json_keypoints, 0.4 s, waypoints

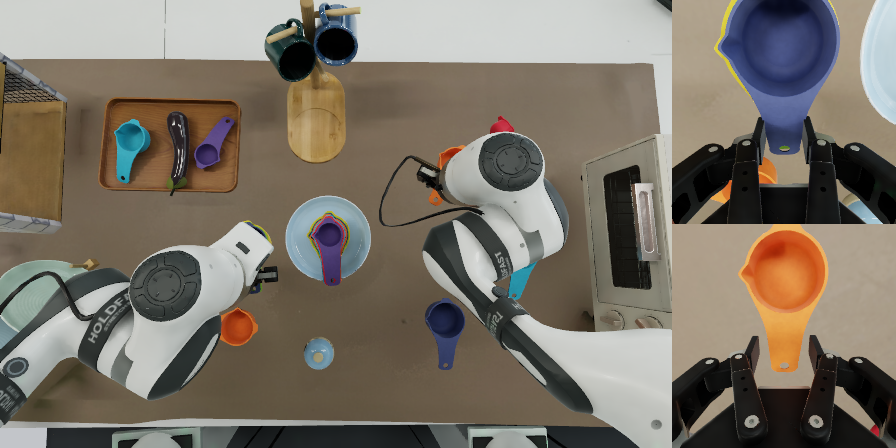R 617 -233 38, 14 -8 -99, -48 -88 0, 54. L 434 164 66, -2 0 -100, 9 -100 0, 34. Camera 461 -5 753, 11 0 -99, 0 -100 0
{"right": {"points": [601.2, -224.0, 156.1, 635.0, -201.1, 37.4, 599.8, -265.7, 37.7]}, "left": {"points": [435.9, 164.0, 185.6, 436.1, 136.7, 65.7, 431.3, 190.4, 65.6]}}

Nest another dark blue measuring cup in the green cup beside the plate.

{"right": {"points": [600.7, -225.1, 156.6, 624.4, -219.3, 37.9, 608.6, -248.5, 38.0]}, "left": {"points": [435.8, 163.4, 185.7, 436.4, 126.5, 65.6, 430.9, 200.3, 65.7]}}
